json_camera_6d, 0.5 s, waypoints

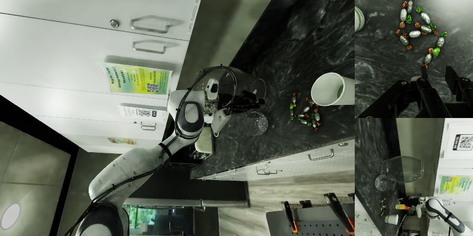R 311 -53 653, 100 3 5, -6 43 90, 32. Camera 552, -99 -9 -13
{"arm": {"position": [0.311, -0.053, 0.653], "rotation": [-0.006, 0.904, -0.427, -0.057, 0.426, 0.903], "gripper": 0.032}}

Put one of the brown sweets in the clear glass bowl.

{"arm": {"position": [0.411, -0.080, 0.673], "rotation": [-0.066, 0.984, -0.167, -0.145, 0.156, 0.977], "gripper": 0.033}}
